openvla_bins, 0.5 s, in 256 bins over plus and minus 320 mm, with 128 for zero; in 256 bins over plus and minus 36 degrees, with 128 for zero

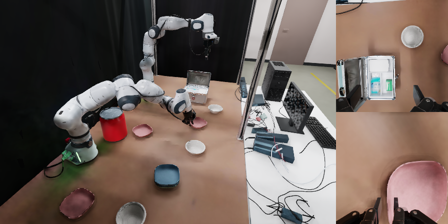R 189 97 1461, 28 70 66, 75 -59 30, 24. L 354 -478 1591, 9 86 51, -35 51 -79, 87. Camera 875, 0 -86 -51

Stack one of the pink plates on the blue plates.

128 130 129 128 128 128 69 128 128 128 128 128 128 253
